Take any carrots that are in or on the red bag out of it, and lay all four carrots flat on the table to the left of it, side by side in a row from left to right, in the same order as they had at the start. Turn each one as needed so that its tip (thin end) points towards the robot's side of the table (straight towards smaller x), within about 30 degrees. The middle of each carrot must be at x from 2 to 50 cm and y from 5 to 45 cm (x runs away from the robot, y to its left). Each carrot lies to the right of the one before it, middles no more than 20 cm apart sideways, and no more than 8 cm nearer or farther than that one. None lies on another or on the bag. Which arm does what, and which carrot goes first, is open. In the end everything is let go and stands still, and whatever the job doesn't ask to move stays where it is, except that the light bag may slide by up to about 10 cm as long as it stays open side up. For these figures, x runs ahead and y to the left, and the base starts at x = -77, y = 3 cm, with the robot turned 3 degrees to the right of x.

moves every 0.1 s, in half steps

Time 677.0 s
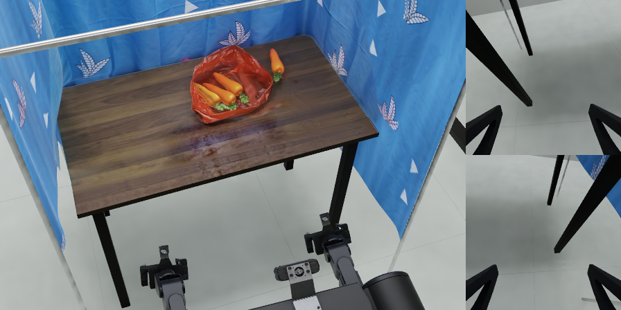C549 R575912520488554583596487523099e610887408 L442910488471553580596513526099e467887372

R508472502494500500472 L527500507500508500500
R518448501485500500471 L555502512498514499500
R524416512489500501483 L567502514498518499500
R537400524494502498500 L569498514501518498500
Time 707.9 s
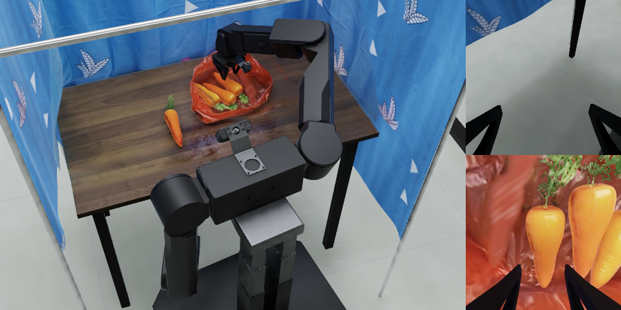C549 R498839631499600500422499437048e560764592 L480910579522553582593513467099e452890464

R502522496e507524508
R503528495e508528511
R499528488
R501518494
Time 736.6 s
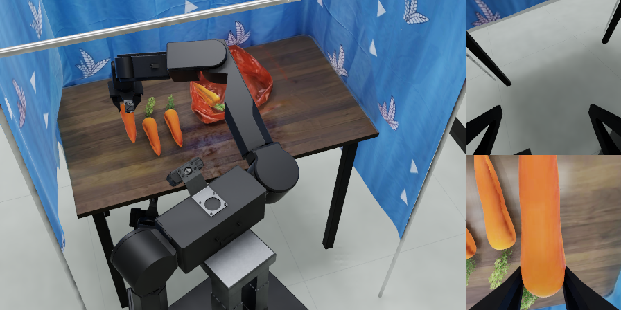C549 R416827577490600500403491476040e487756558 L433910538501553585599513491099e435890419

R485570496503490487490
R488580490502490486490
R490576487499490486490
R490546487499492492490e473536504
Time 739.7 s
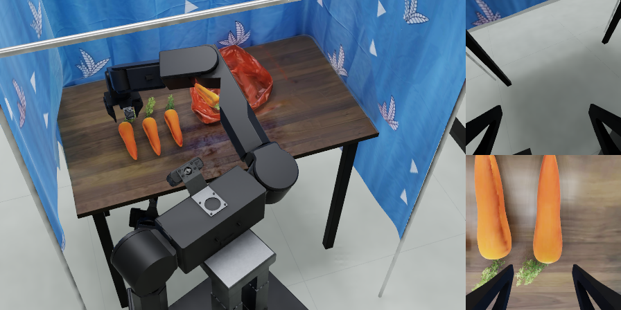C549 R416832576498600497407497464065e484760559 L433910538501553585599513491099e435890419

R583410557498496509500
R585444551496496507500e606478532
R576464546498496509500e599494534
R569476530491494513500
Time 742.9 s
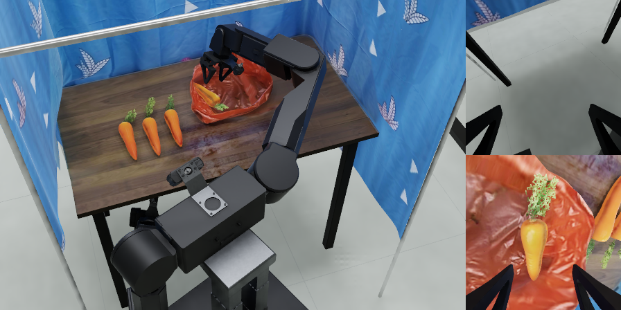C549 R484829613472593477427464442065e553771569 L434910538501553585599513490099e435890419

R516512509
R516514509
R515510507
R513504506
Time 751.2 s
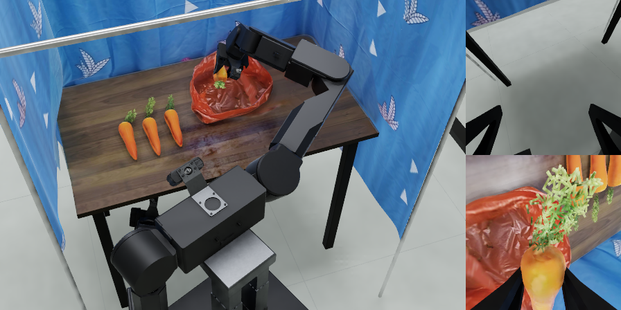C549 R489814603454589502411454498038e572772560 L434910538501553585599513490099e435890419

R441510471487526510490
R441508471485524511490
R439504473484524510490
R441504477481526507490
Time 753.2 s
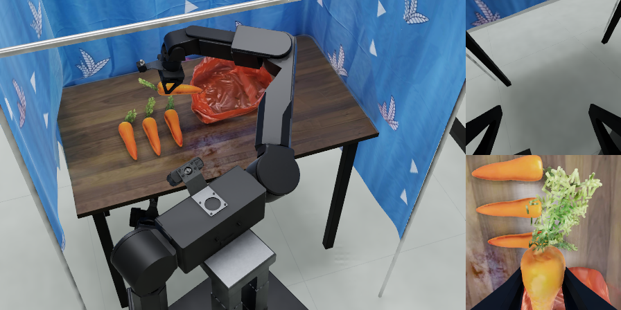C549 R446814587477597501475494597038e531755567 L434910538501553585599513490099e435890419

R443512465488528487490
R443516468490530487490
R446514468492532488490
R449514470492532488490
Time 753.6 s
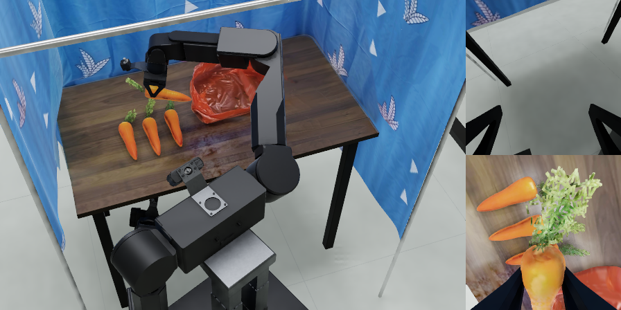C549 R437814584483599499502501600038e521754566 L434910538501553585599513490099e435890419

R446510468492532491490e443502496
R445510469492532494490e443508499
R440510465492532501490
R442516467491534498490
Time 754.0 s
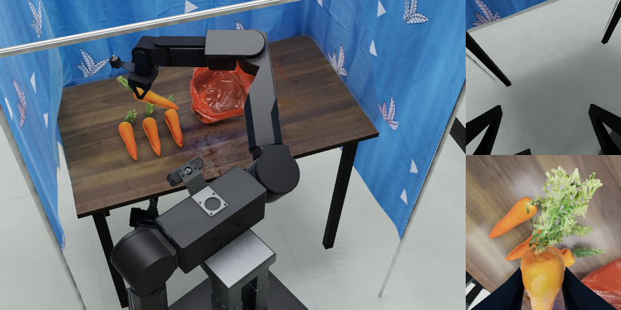C549 R429814581485599500530504595038e512753565 L434910538501553585599513490099e435890419

R442514464491530498490
R440512465492532501490e443520499
R443514468492534501490e445530503
R442516467490532502490
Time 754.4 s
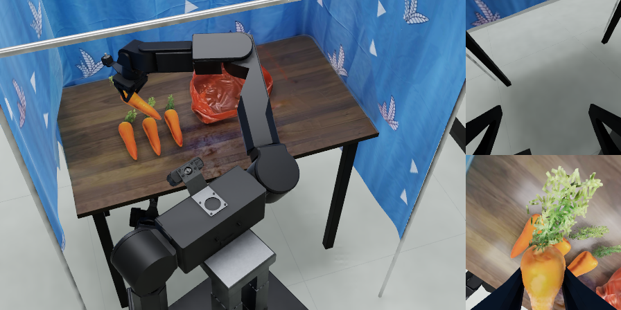C549 R419814577483599501555509583038e503754564 L434910538501553585599513490099e435890419

R440514465491532498490
R438510461490532497490
R439512464491534495490e424532488
R440516468492534494490e422540487
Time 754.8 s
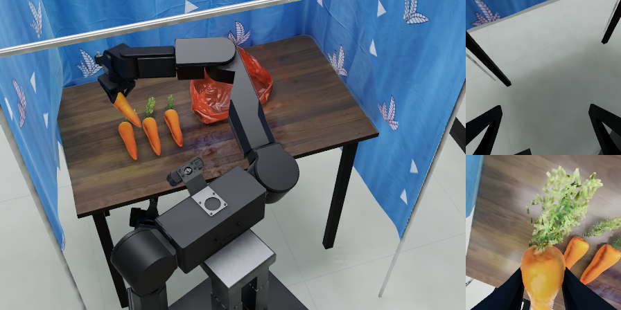C549 R410813574485599503576510565038e491756560 L434910538501553585599513490099e435890419

R439534464488532493490
R443540465492534488490
R449558468493530486490
R457578474493524486490
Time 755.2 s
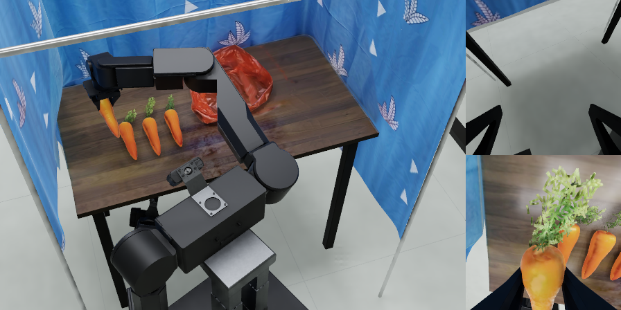C549 R401818570491600503589507545038e477761555 L434910538501553585599513490099e435890419

R470582480493520486490e436558483
R479584482493514489490e450562492
R480582480494508495490
R484576476492506494490
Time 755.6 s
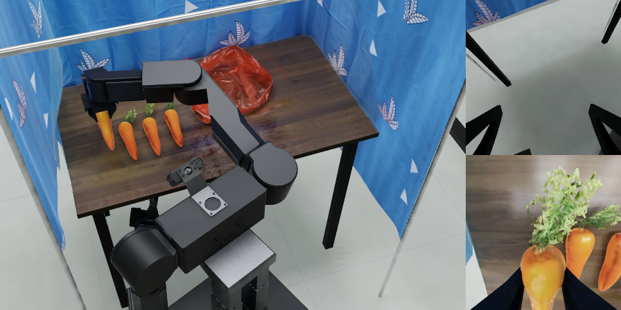C549 R398832570497600503594502535038e469770554 L434910538501553585599513490099e435890419

R483566473492504494490
R484544476495502496490
R488538477
R490538481497500497490
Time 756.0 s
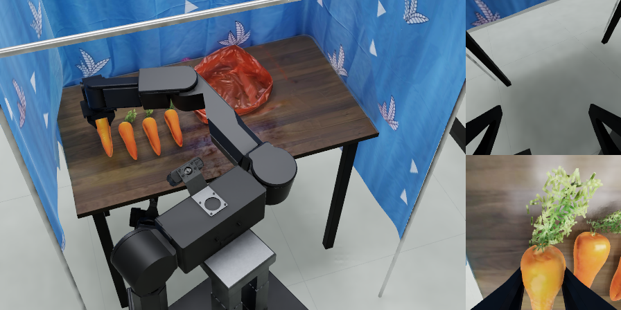C549 R397838569498600503595501532038e467775553 L434910538501553585599513490099e435890419

R492542478495500496490
R491540477495500496490
R491534477494498498490
R490530478
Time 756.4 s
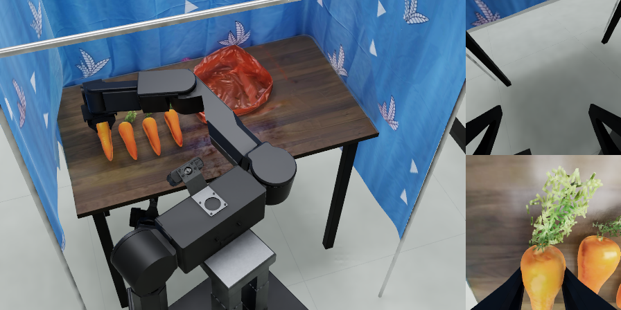C549 R397842569499600502595501531038e466777553 L434910538501553585599513490099e435890419

R491532479495500496490
R492534478
R491530477
R492524478
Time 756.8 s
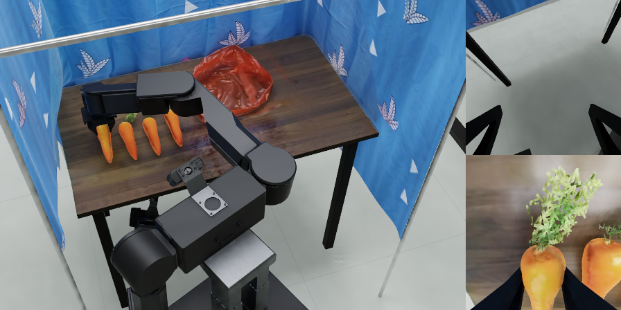C549 R397844569499600501595500530038e465779553 L434910538501553585599513490099e435890419

R493518481
R493516481
R492516478
R492516478
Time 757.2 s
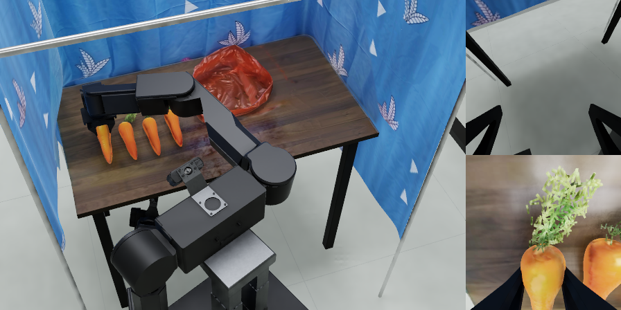C549 R396845568500600501595500531038e464779553 L434910538501553585599513490099e435890419

R494516482
R499508492
hold
hold
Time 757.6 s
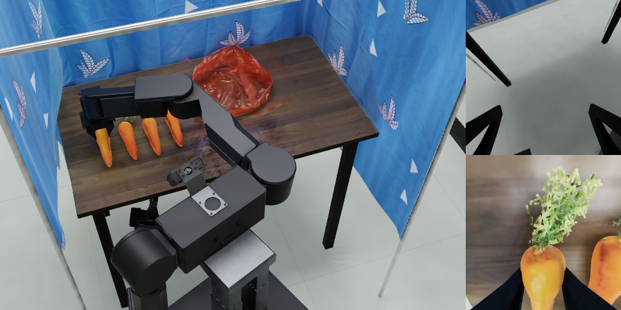C549 R396846566500600500595500532038e463780552 L434910538501553585599513490099e435890419

hold
R502500501500500500529
R502500501500500500529
R502474501500500500526
R500448500500500500507
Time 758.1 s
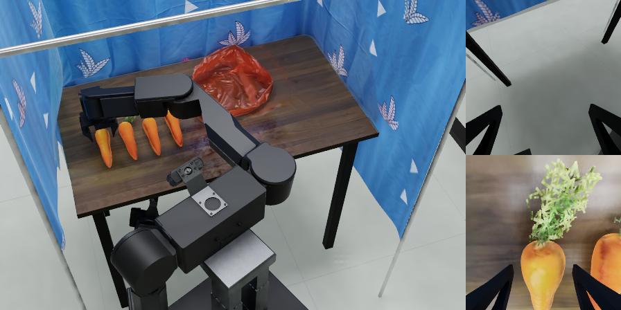C549 R396846566501600498595499532065e464779552 L434910538501553585599513490099e435890419

R498414506
R495386506505500504500
R493396505505500504500
R494418500
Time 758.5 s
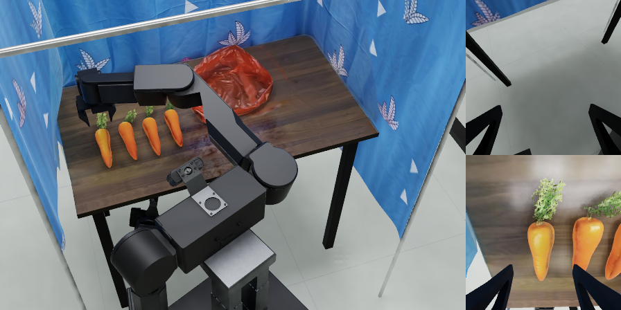C549 R396828566501600499595500531065e465769549 L434910538501553585599513490099e435890419

R496458499
R496480499
R497492497
R497492497
R497492497
R497492497
R497492497
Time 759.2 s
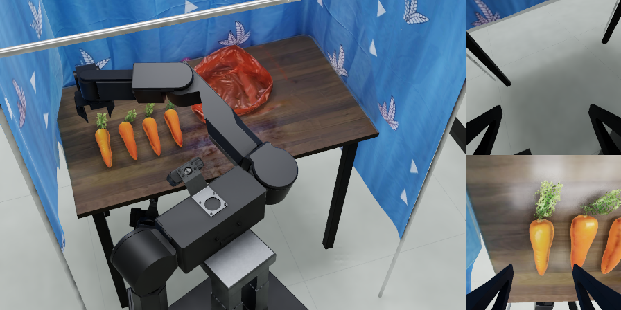C549 R396825567501600499595500531065e464766547 L434910538501553585599513490099e435890419

R498492499
R500494500
hold
hold
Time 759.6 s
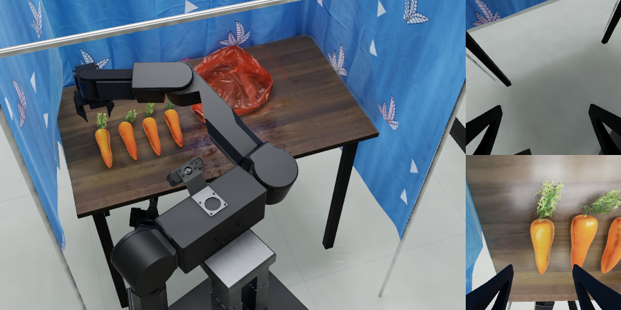C549 R396824566500600500595500531065e464766547 L434910538501553585599513490099e435890419

hold
hold
hold
hold
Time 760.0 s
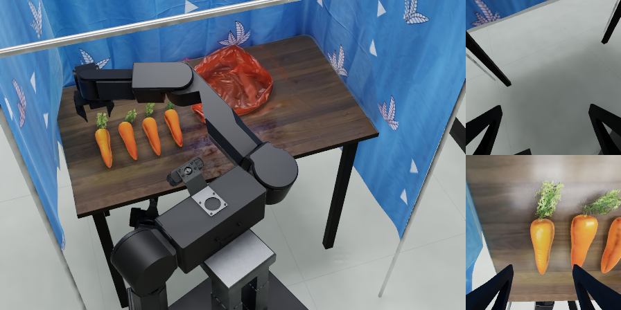C549 R396824566500600500595500531065e464766547 L434910538501553585599513490099e435890419

hold
hold
hold
hold
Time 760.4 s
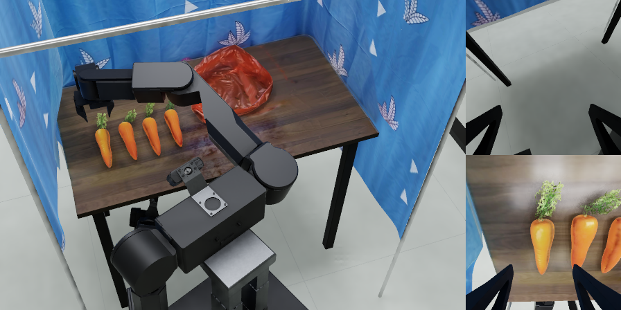C549 R396824566500600500595500531065e464766547 L434910538501553585599513490099e435890419

hold
hold
hold
hold
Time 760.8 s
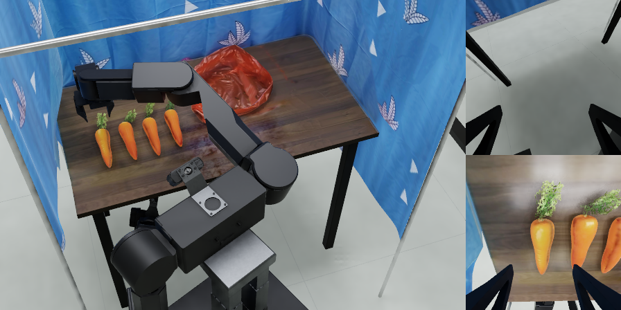C549 R396824566500600500595500531065e464766547 L434910538501553585599513490099e435890419

done
